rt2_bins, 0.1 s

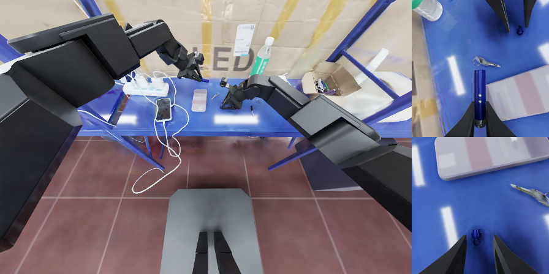R 636 -64 21, 18 58 -79, 96 -30 0, 29. L 721 55 107, 11 -63 -77, -86 33 -40, 11. Base. Camera 218 29 446, 49 0 -87, -1 -100 0

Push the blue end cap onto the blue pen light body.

0 128 128 126 128 128 128 178 128 128 128 128 128 128 255 128 128 128
